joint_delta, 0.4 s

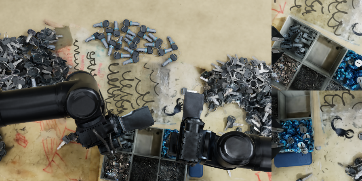R joints -56 -51 89 -132 -145 0 -85, 254 -102 105, -1 1 -100, -13 -99 0, 22. L joints -63 37 -84 -113 122 79 54, 269 86 91, -1 -9 -100, -91 -40 4, 16. Camera 154 14 1073, 26 1 -96, 5 -100 0

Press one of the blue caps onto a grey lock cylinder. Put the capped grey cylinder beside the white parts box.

R480498572523523459555499 L463414435631424517342499
